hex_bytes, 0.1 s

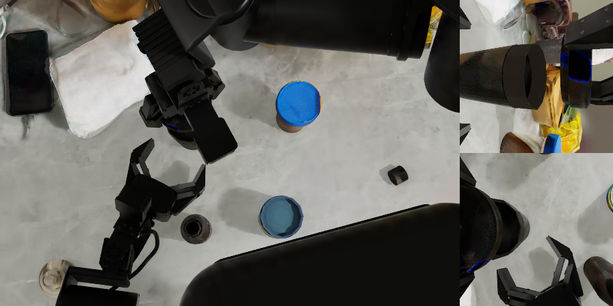R -73 754 209, -3 100 -2, -88 -4 -48, 88. L -89 857 154, 43 25 87, 90 -1 -44, 95. Camera 899, 0 98 17, 100 0 0

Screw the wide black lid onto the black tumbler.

7FA7FA8208227E78088E88008088148008008001CD
